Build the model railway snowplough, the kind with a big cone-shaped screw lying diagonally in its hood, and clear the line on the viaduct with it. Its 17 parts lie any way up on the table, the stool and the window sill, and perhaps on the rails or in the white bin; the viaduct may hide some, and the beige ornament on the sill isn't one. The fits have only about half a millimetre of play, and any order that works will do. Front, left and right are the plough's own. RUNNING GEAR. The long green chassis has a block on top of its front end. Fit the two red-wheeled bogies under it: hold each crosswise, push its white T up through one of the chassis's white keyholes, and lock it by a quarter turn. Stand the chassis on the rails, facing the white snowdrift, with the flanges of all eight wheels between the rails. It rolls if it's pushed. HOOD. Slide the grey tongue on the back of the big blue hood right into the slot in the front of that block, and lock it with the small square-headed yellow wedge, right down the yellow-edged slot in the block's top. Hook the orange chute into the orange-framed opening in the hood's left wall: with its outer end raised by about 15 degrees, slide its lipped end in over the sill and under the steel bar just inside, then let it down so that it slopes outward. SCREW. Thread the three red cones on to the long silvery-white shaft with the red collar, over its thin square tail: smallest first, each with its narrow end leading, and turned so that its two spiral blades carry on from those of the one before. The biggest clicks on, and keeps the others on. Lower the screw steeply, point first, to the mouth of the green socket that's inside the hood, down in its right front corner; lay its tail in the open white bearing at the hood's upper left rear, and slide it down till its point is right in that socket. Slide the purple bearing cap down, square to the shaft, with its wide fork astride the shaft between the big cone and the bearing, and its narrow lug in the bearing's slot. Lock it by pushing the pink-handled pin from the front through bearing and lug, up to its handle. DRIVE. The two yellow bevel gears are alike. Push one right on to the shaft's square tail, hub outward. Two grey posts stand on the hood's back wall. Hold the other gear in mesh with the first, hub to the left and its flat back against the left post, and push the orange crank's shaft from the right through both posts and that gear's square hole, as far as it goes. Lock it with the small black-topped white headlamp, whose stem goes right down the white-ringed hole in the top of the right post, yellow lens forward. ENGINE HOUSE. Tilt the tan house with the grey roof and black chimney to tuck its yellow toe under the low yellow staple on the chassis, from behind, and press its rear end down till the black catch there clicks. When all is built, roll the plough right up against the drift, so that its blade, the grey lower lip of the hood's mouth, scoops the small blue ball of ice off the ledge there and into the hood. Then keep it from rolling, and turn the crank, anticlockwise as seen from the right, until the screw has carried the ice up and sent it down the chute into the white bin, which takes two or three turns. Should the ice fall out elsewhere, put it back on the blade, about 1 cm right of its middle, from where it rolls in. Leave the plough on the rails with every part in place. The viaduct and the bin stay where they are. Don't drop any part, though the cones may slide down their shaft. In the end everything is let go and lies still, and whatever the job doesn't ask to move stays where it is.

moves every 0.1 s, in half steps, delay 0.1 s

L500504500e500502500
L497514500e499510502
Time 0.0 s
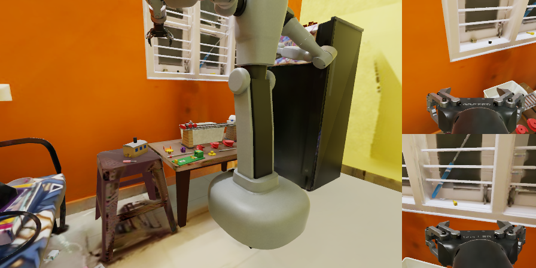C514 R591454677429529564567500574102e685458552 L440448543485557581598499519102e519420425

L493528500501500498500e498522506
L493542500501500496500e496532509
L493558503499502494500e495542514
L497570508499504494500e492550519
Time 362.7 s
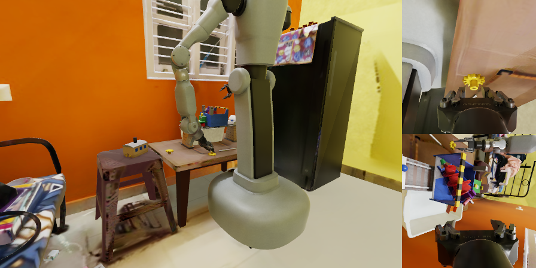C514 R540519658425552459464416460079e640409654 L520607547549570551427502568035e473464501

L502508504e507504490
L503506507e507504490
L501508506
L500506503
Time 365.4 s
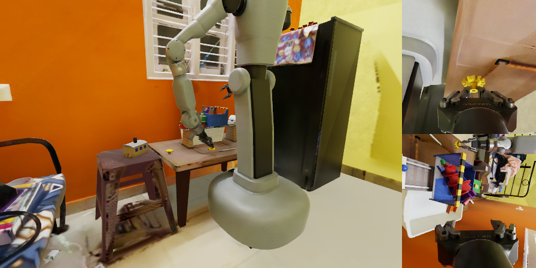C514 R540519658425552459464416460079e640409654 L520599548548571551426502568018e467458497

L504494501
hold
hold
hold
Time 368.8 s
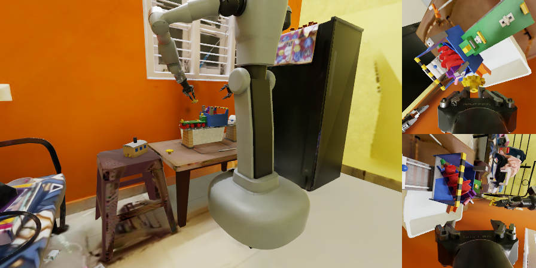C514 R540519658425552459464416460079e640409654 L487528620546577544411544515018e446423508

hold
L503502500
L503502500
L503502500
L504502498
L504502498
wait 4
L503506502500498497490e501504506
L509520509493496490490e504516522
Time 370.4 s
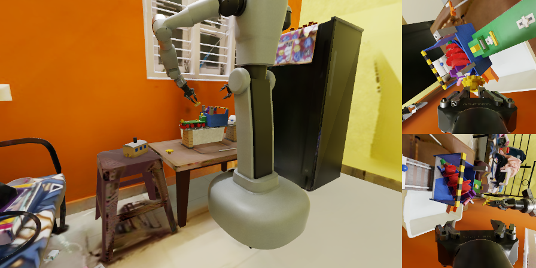C514 R540519658425552459464416460079e640409654 L493535624557572539421561504018e449429518

L516538546483480466490e533548568
L512528545486480468490e534542559
L505520538489484477490e529534545
L498514523492490487490e519520526
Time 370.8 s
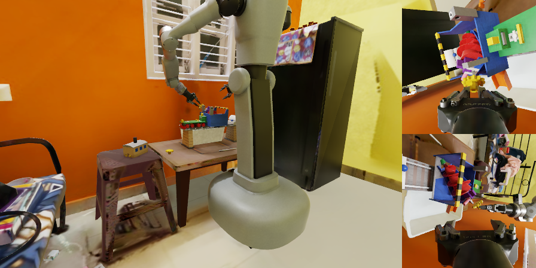C514 R540519658425552459464416460079e640409654 L499540633569560539439578487018e455438531

L493504513499494494490e507508510
L492502504
L494504498
L496502499
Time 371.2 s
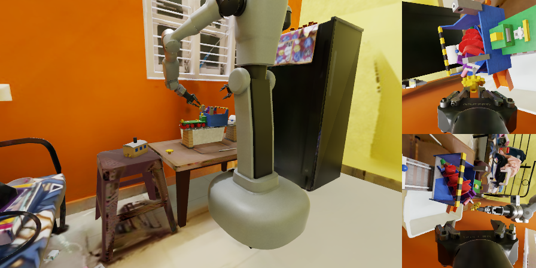C514 R540519658425552459464416460079e640409654 L499541636571558541443580484018e457440534

L496502499
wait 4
L501504498
L505506496
L505506496
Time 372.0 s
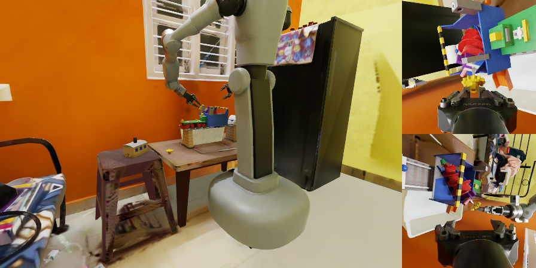C514 R540519658425552459464416460079e640409654 L499542636570558541443580484018e457440534

L507504497e496484512
L506502499e495484514
L504500498
L506496502
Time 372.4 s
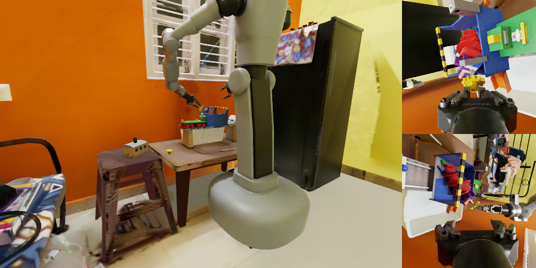C514 R540519658425552459464416460079e640409654 L499543635570559541443580483018e456439535

L505496503
L505496503
L503498502
L503498502
L503498502
L503498502
L503498502
L503498502
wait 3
L504498501501500498490
L506500499
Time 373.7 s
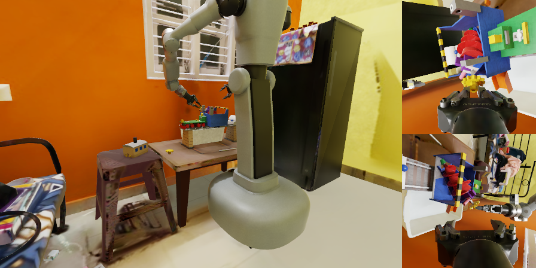C514 R540519658425552459464416460079e640409654 L500543635570558541443580484018e456438535

L507502497e496486512
L508504496e497482515
L505504496
L507504497
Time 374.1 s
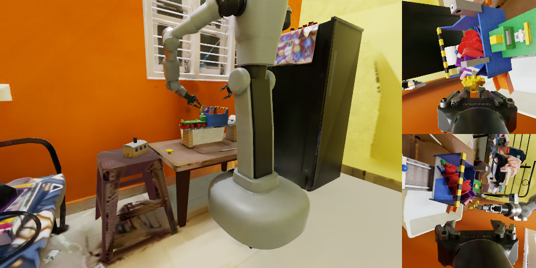C514 R540519658425552459464416460079e640409654 L501543635571558541443581484018e456437536

L508504496
L509506494
L510508493e497488510
L506506495e497484515
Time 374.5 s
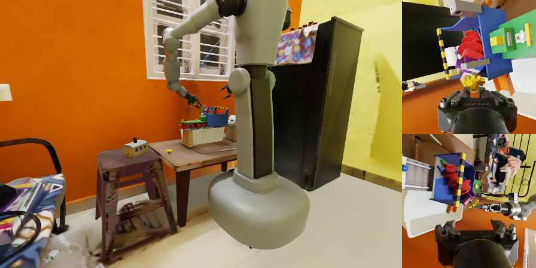C514 R540519658425552459464416460079e640409654 L502544634571557542444581484018e456436537

L506504495
L506504495
L506504495
L506506495
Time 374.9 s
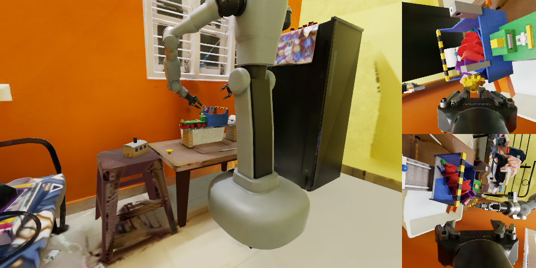C514 R540519658425552459464416460079e640409654 L503544634571558541443581485018e456435539

L509506494e500490510
L506506495e499488512
L506504495
L505504496
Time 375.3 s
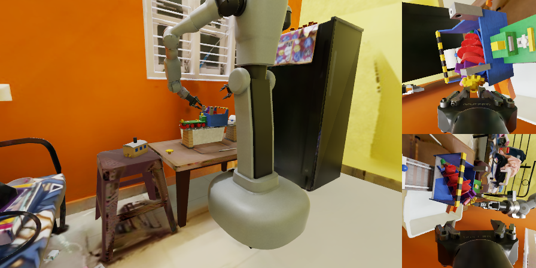C514 R540519658425552459464416460079e640409654 L505545633571558541443581484018e456434540

L506504495
L506504495
L506504495e500492510
L505504496e500490510
